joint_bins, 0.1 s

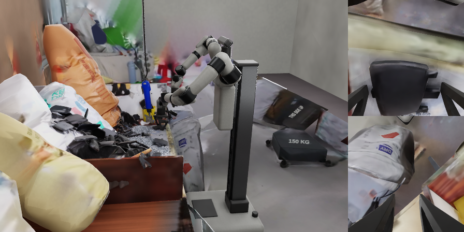R joints -70 92 -93 -121 -28 -13 -51, 249 -311 102, -1 0 -100, 78 62 -1, 29. L joints -47 5 -77 -84 -46 -1 -77, 370 -138 13, 6 2 -100, -23 97 1, 88. Camera 515 1853 816, -11 -93 -34, -99 12 0

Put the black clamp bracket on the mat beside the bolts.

128 128 128 128 128 128 128 86 126 129 129 126 130 129 127 255
